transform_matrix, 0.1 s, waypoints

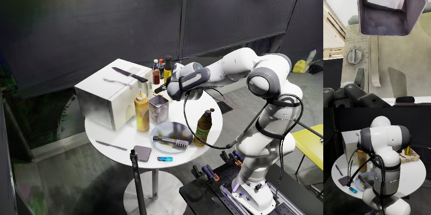R 629 151 239, 68 21 -70, -28 96 1, 89. Camera -372 732 1031, 67 -39 -63, -50 -86 0
matrix: -0.674 -0.276 0.685 0.629 -0.184 0.961 0.206 0.151 -0.715 0.013 -0.699 0.239; gripper: 0.089

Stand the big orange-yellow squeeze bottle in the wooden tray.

matrix: -0.673 -0.266 0.690 0.596 -0.204 0.964 0.173 0.194 -0.711 -0.024 -0.703 0.259
